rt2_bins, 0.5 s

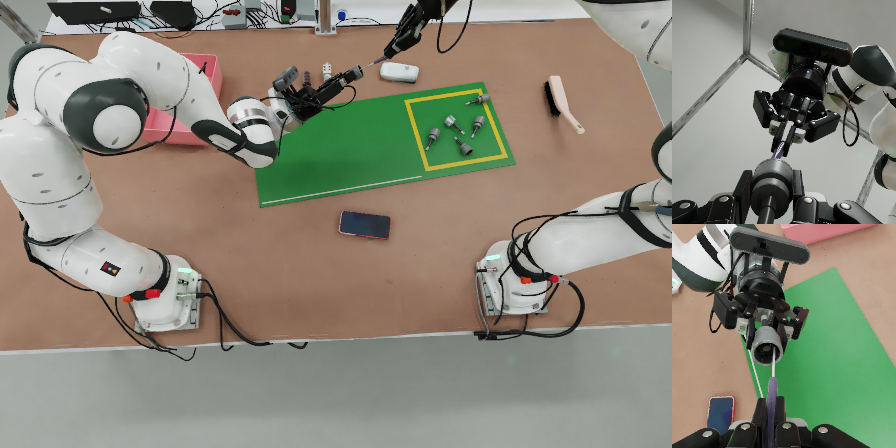R 435 -132 425, -13 54 -83, 95 -17 -26, 10. L 424 -46 366, 13 -83 54, -83 21 52, 32. Camera -174 26 1018, 31 -2 -95, -4 -100 1

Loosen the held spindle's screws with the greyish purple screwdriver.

0 128 121 134 128 128 128 254 128 128 128 128 128 128 254
